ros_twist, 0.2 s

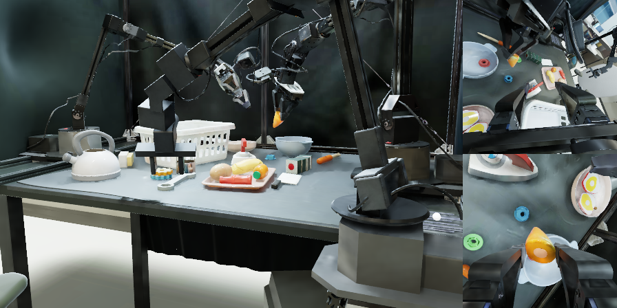R 244 -114 142, 18 32 -93, 72 60 35, 31. L 198 -10 187, -44 -74 -51, -81 9 57, 56. Camera -1022 -497 248, 90 39 -17, 40 -92 -1

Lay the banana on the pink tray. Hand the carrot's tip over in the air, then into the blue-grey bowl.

right_twist: {linear: {x: 0.130, y: -0.005, z: -0.063}, angular: {x: -0.36, y: 0.30, z: -0.21}}
right_gripper: {position: 0.000}
left_twist: {linear: {x: 0.027, y: 0.035, z: -0.001}, angular: {x: 0.41, y: 0.34, z: 0.48}}
left_gripper: {position: 0.056}
